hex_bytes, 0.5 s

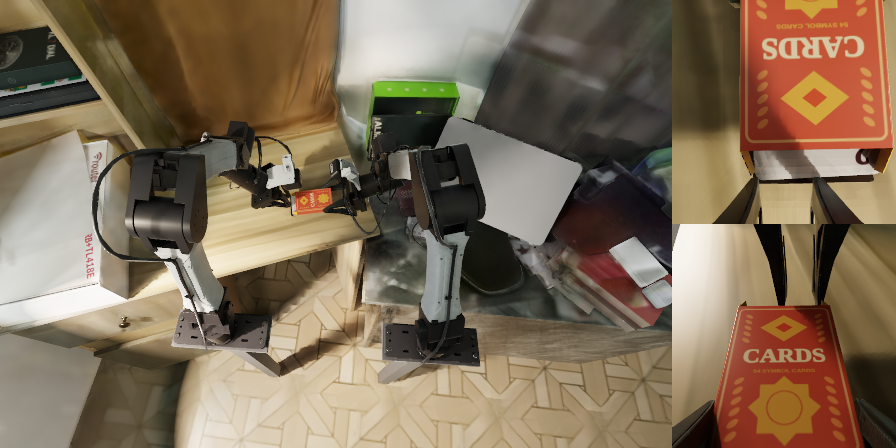R -13 801 484, -91 41 -11, -10 4 99, 63. L -118 809 487, 57 82 4, 9 -2 -100, 25. Camera 848, 1 89 46, 100 -1 0

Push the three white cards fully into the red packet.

7F97F58088197F58229788407FD80E8017DA803C04
